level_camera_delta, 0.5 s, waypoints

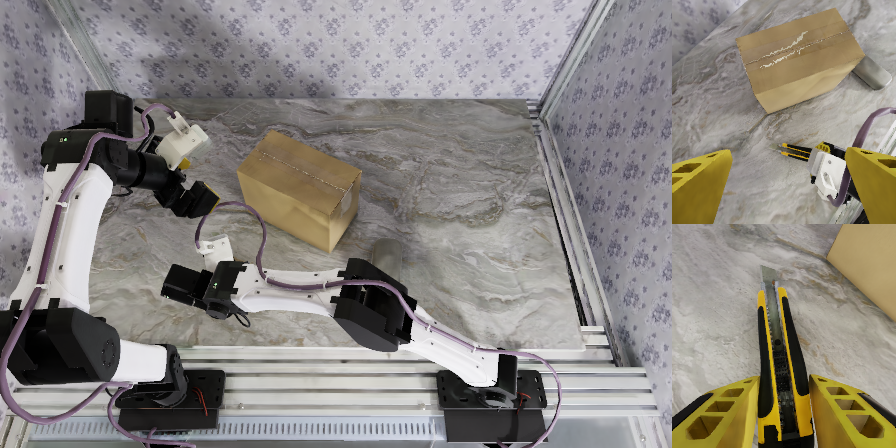R -220 879 387, -13 78 61, 95 -8 30, 38. L -244 655 471, 48 79 39, 65 -1 -76, 92. Camera 923, 0 86 51, 100 0 0

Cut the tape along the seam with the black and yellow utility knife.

R495462502502500508486 L500500500500500500501
